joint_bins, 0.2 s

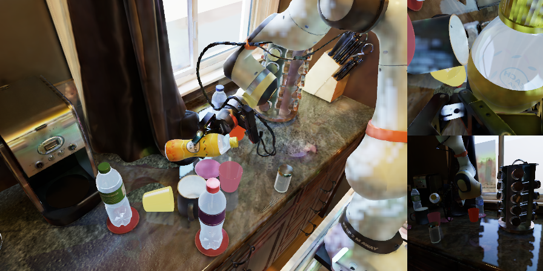R joints -23 25 11 -128 64 95 -51, 451 150 157, -13 97 -20, 20 22 96, 62. Camera -7 548 749, 55 -50 -66, -67 -74 0

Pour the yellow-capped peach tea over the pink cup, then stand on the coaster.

135 121 122 131 116 134 197 65
